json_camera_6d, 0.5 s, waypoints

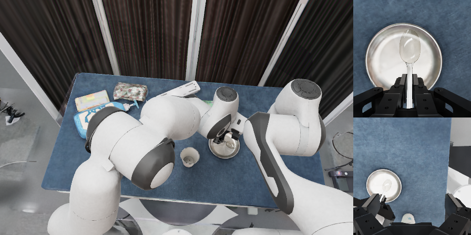R 291 87 939, -3 47 88, -8 88 -47, 85. L 190 88 1190, 8 50 86, -48 77 -41, 7. Camera 1172, 2 -46 -89
{"right": {"position": [0.291, 0.087, 0.939], "rotation": [0.996, 0.087, -0.014, -0.084, 0.876, -0.474], "gripper": 0.085}, "left": {"position": [0.190, 0.088, 1.190], "rotation": [0.871, 0.381, -0.308, -0.483, 0.774, -0.408], "gripper": 0.007}}

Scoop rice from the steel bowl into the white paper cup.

{"right": {"position": [0.291, 0.087, 0.939], "rotation": [0.996, 0.087, -0.014, -0.084, 0.876, -0.475], "gripper": 0.085}, "left": {"position": [0.199, 0.101, 1.234], "rotation": [0.884, 0.347, -0.312, -0.457, 0.781, -0.425], "gripper": 0.000}}
